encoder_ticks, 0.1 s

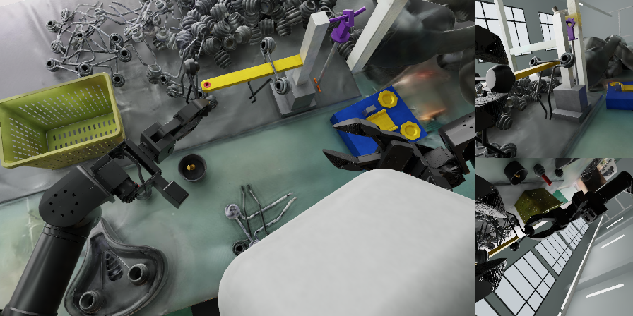R joints -47 -78 99 -91 24 -55 -50, 318 -206 247, 50 86 9, 51 -38 77, 58. L joints -18 46 -34 -101 -56 -28 -6, 482 37 227, 49 -83 -25, 1 29 -96, 41. Camera 152 58 894, 27 -9 -96, -30 -95 0
1511,1161,3175,1008,2319,1426,1484,58,1844,2576,1664,903,1412,1725,1983,41

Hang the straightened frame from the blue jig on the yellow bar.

1511,1161,3175,1008,2319,1426,1484,58,1841,2569,1661,901,1408,1731,1977,0
